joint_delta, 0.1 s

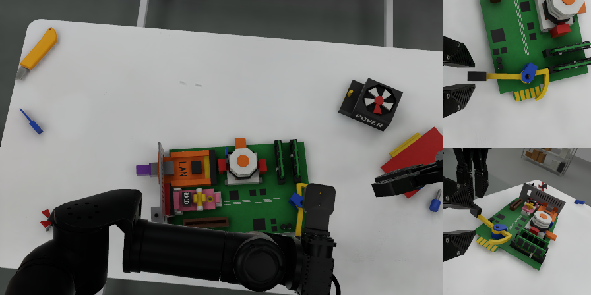R joints -50 -48 63 -61 -44 45 81, 406 -240 150, -22 81 -54, 53 -37 -77, 29. L joints -46 12 -93 -101 117 1 88, 279 -98 90, 24 -1 -97, -5 -100 0, 24. Camera 128 38 1158, 31 3 -95, 10 -99 0

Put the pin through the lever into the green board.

R488502519496537462514504 L475502483474514479509501
